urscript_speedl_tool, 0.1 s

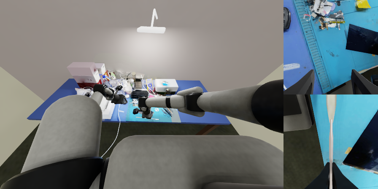R 48 654 364, 14 99 -3, 13 1 99, 3. L -147 550 450, 47 83 31, 87 -39 -30, 44. Base. Camera 698, 0 72 70, 100 0 0

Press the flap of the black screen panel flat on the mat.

speedl(in_tool([-0.006, 0.006, 0.060, -0.02, -0.04, 0.05]), a=5) # right
rq_move(255) # right
speedl(in_tool([0.001, 0.042, -0.010, -0.21, -0.01, -0.06]), a=5) # left
rq_move(127) # left
set_base([0.000, 0.000, 0.00])
